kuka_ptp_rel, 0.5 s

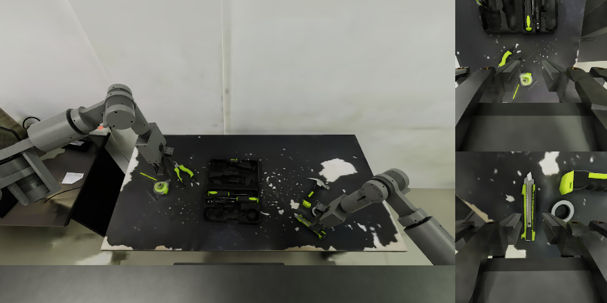R joints 95 -74 -96 -96 28 88 -22, 388 -346 56, 9 10 -99, 75 -66 0, 35. L joints 41 73 -41 -92 -55 96 22, 530 221 229, -1 -14 -99, -100 7 0, 36. Torso joints 77. Base. Camera 107 0 919, 59 0 -81, 0 -100 0

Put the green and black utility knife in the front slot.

R: PTP_REL {A1 0.37, A2 -0.83, A3 -0.56, A4 1.55, A5 -0.80, A6 -1.50, A7 0.03}
R: GRIP(54.3)
L: GRIP(37.5)
